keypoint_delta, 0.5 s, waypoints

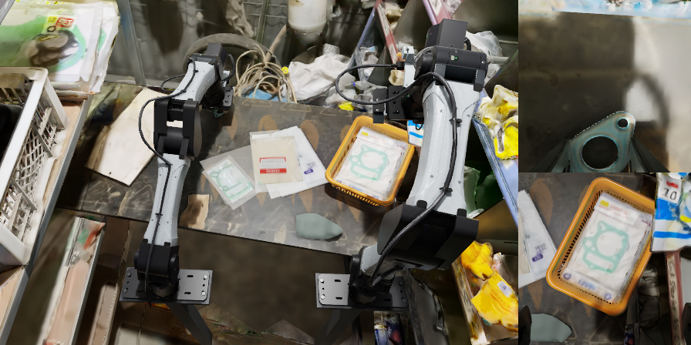R 289 571 526, 4 88 47, 100 -2 -5, 98. L -139 867 833, 3 96 28, 99 0 -11, 38. Camera 883, -1 83 56, 100 1 0

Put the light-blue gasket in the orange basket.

L525419470495488529517489527
